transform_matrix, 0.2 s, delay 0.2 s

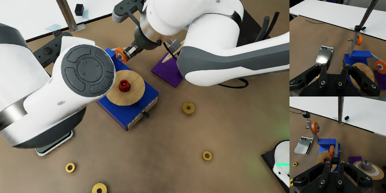R 517 -137 277, 42 17 -89, 37 -93 0, 23. L 475 90 284, 51 21 -83, 38 -93 0, 50. Camera 136 4 788, 39 -18 -90, -42 -91 0
right matrix: 0.826 0.373 0.424 0.517 0.333 -0.928 0.167 -0.137 0.455 0.003 -0.890 0.277; gripper: 0.023
left matrix: 0.769 0.379 0.515 0.475 0.314 -0.925 0.212 0.090 0.557 -0.001 -0.831 0.284; gripper: 0.050

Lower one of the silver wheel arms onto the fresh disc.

right matrix: 0.838 0.373 0.399 0.496 0.338 -0.928 0.157 -0.145 0.429 0.004 -0.903 0.248; gripper: 0.000
left matrix: 0.753 0.375 0.541 0.511 0.302 -0.927 0.222 0.109 0.585 -0.004 -0.811 0.314
